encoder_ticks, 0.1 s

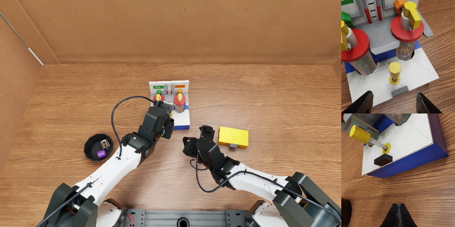R joints 44 83 27 22 7 58, 288 -6 104, 68 48 -55, -3 -74 -67, 3. L joints -29 78 46 -8 -6 -5, 350 75 172, 71 -28 -64, -36 -93 1, 43. Camera -18 47 923, 46 1 -89, 1 -100 -1
2550,2990,2357,2300,2122,2709,3,1713,2934,2576,1953,1978,1986,43

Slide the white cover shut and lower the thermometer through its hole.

2550,2990,2357,2300,2122,2709,2,1705,2919,2579,1933,1962,1982,44
